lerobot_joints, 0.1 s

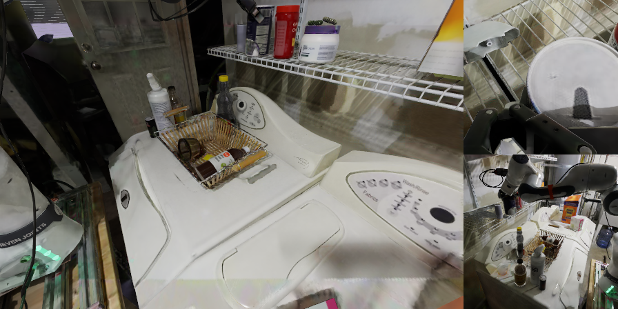R joints 26 20 -21 -77 -28 128 -125, 792 24 407, 57 -40 -72, -58 -81 0, 85. Camera 274 -544 437, 44 66 -60, 81 -58 -4
{"j1.pos": 26.0, "j2.pos": 19.7, "j3.pos": -21.1, "j4.pos": -77.4, "j5.pos": -28.3, "j6.pos": 128.1, "j7.pos": -124.7, "grip.pos": 97}

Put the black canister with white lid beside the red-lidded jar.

{"j1.pos": 25.2, "j2.pos": 21.5, "j3.pos": -20.8, "j4.pos": -75.9, "j5.pos": -27.2, "j6.pos": 130.3, "j7.pos": -125.0, "grip.pos": 51}
